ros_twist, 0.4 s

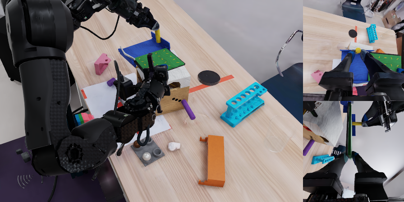R 276 -96 238, 67 72 -16, -5 26 96, 7. L 330 69 254, 73 -16 -66, 3 -96 26, 14. Camera -18 -644 771, 29 62 -73, 91 -43 0

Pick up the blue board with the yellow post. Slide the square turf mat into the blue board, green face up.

right_twist: {linear: {x: 0.013, y: 0.019, z: 0.000}, angular: {x: -0.01, y: 0.02, z: 0.10}}
right_gripper: {position: 0.000}
left_twist: {linear: {x: 0.001, y: 0.001, z: 0.001}, angular: {x: 0.00, y: -0.01, z: 0.00}}
left_gripper: {position: 0.000}
